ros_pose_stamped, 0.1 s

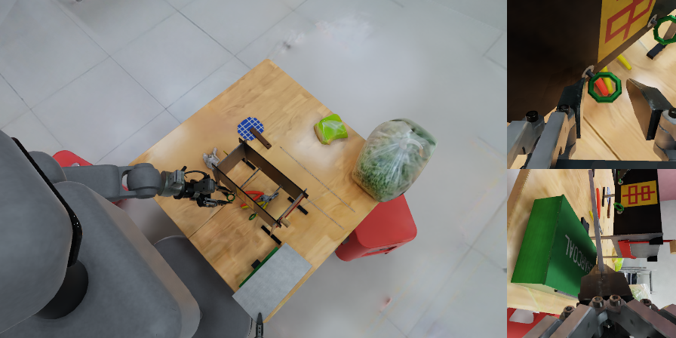R 146 -230 106, 69 67 -28, 20 19 96, 4. L 323 106 96, 60 -52 -61, -66 -75 0, 37. Camera 171 -177 1111, 26 28 -93, 73 -68 0
right_pose: {position: {x: 0.1460, y: -0.2300, z: 0.1055}, orientation: {x: 0.312, y: 0.735, z: 0.555, w: 0.233}}
right_gripper: {position: 0.0039}
left_pose: {position: {x: 0.3233, y: 0.1060, z: 0.0965}, orientation: {x: 0.840, y: -0.314, z: 0.415, w: 0.156}}
left_gripper: {position: 0.0372}

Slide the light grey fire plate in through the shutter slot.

right_pose: {position: {x: 0.1468, y: -0.2273, z: 0.1102}, orientation: {x: 0.310, y: 0.731, z: 0.561, w: 0.235}}
right_gripper: {position: 0.0000}
left_pose: {position: {x: 0.3235, y: 0.1061, z: 0.0966}, orientation: {x: 0.840, y: -0.314, z: 0.415, w: 0.156}}
left_gripper: {position: 0.0382}
